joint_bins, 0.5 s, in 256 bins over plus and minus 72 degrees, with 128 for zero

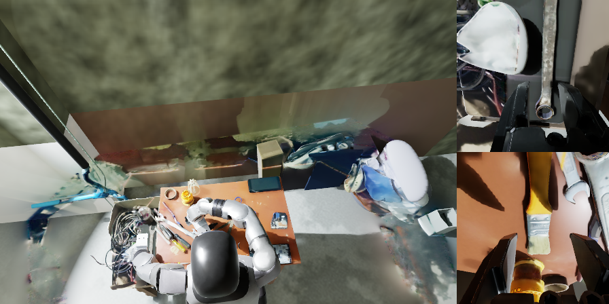R joints -89 0 82 40 -42 -39 54, 276 97 34, 24 13 -96, -45 89 1, 49. L joints -31 42 -49 74 -53 22 -19, 192 347 -153, 18 9 -98, -1 -100 -9, 26. Camera -158 -28 1165, 56 -3 -83, -10 -100 -2

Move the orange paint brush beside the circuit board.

131 132 132 135 123 129 121 152 128 128 128 128 128 128 128 82
